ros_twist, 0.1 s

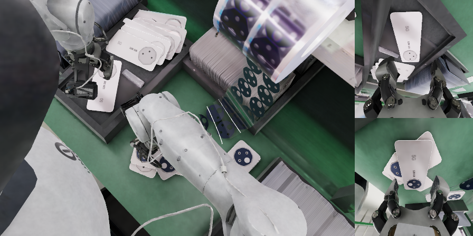R 292 17 37, 0 0 -100, 97 -25 0, 89. L 305 284 109, 0 0 -100, -62 79 0, 82. Camera 159 -178 965, 23 22 -95, 70 -71 0

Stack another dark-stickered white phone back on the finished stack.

right_twist: {linear: {x: -0.015, y: 0.004, z: -0.047}, angular: {x: 0.01, y: 0.03, z: -0.02}}
right_gripper: {position: 0.090}
left_twist: {linear: {x: 0.000, y: 0.000, z: 0.000}, angular: {x: 0.00, y: 0.00, z: 0.00}}
left_gripper: {position: 0.082}
